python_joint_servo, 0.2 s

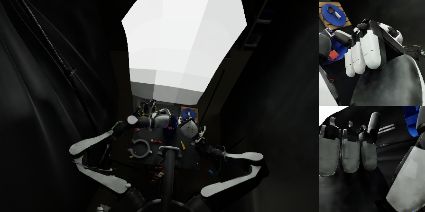R joints -44 -59 51 -4 66 -112, 464 -91 164, 48 53 -70, -31 -64 -70, 64, tips 36 116 70, 40 28 77, 22 74 4, 36 74 -10, 49 73 -28. L joints 2 -50 52 108 -33 40, 476 47 240, 75 -13 -65, -8 -99 11, 8, tips 25 -87 80, 24 -51 82, 23 -73 23, 40 -70 12, 57 -68 2. Camera -108 38 1168, 56 4 -83, 11 -99 3
right.servo_j([-0.759, -1.021, 0.898, -0.063, 1.147, -1.946])
right.gripper.move(0.064)
right.move_thumb(0.036, 0.116, 0.070)
right.move_index(0.040, 0.028, 0.077)
right.move_middle(0.022, 0.074, 0.004)
right.move_ring(0.036, 0.074, -0.010)
right.move_little(0.049, 0.073, -0.028)
left.servo_j([0.042, -0.869, 0.911, 1.876, -0.574, 0.700])
left.gripper.move(0.008)
left.move_thumb(0.025, -0.087, 0.080)
left.move_index(0.024, -0.051, 0.082)
left.move_middle(0.023, -0.073, 0.023)
left.move_ring(0.040, -0.070, 0.012)
left.move_little(0.057, -0.068, 0.002)

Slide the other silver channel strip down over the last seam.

right.gripper.move(0.070)
right.move_index(0.040, 0.029, 0.077)
left.servo_j([0.133, -0.890, 0.917, 1.748, -0.565, 0.867])
left.gripper.move(0.000)
